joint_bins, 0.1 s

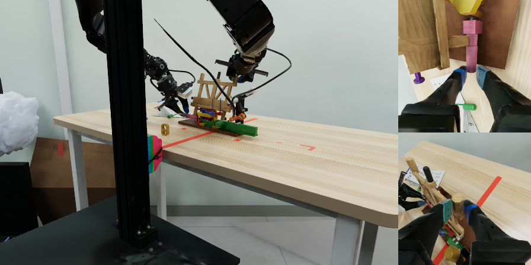R joints 34 26 -46 67 52 16 -22, 422 -35 169, 61 64 -47, 61 -76 -23, 15. L joints -39 -33 69 53 14 -26 4, 379 157 35, 47 -25 -84, -86 7 -51, 14. Camera -400 -547 230, 75 61 -25, 63 -77 0

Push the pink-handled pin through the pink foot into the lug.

128 128 128 128 128 128 128 0 128 127 128 128 128 128 129 71
